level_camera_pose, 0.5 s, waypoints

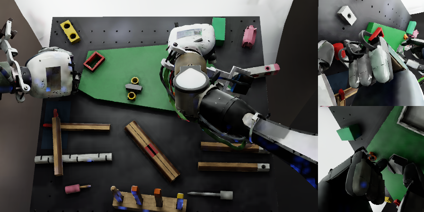R 31 825 414, -49 87 9, -17 0 -98, 34, tips 40 100 67, 43 41 73, 23 74 2, 36 73 -13, 47 71 -29. L -257 843 418, -5 98 18, 97 0 23, 16, tips 35 -92 74, 32 -47 77, 25 -73 17, 41 -70 5, 56 -67 -8. Camera 854, -3 93 37, 100 3 0
R508706354451587509483500402034t500500500i500500500m500500500r500500500l500500500 L436711355495598518597500523016t500500500i500500500m500500500r500500500l500500500

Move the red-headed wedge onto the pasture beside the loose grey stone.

R507699353450586509483500401040t500499500 L436705354496598518597500523007t500499500
